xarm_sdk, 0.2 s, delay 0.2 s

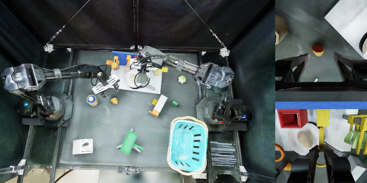R 217 -48 137, 0 1 -100, -11 -99 -1, 6. L 94 133 71, -20 -17 -96, 61 -80 2, 55. Camera -192 -20 1043, 30 0 -95, 3 -100 1
right.set_servo_cartesian([216.5, -47.7, 137.4, -179.2, -0.1, -6.1])
right.set_gripper_position(86)
left.set_servo_cartesian([94.1, 133.3, 70.9, 178.8, 15.3, 37.0])
left.set_gripper_position(765)

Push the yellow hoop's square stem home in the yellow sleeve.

right.set_servo_cartesian([224.8, -50.7, 138.4, -179.3, -0.1, -6.9])
right.set_gripper_position(0)
left.set_servo_cartesian([84.0, 135.8, 65.9, 180.6, 15.5, 36.6])
